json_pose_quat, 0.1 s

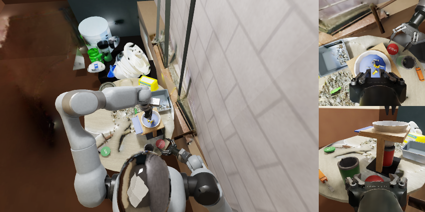R 295 -61 74, 57 67 -47, 76 -65 0, 85. L 427 10 234, -1 -13 -99, -99 15 -1, 25. Camera -13 -34 1281, 45 -1 -89, -2 -100 1
{"right": {"position": [0.295, -0.061, 0.074], "rotation": [0.217, -0.778, -0.359, -0.467], "gripper": 0.085}, "left": {"position": [0.427, 0.010, 0.234], "rotation": [0.048, 0.649, -0.758, 0.044], "gripper": 0.025}}

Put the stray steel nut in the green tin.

{"right": {"rotation": [0.217, -0.779, -0.359, -0.467], "gripper": 0.086}, "left": {"position": [0.431, 0.002, 0.233], "rotation": [0.041, 0.626, -0.778, 0.033]}}
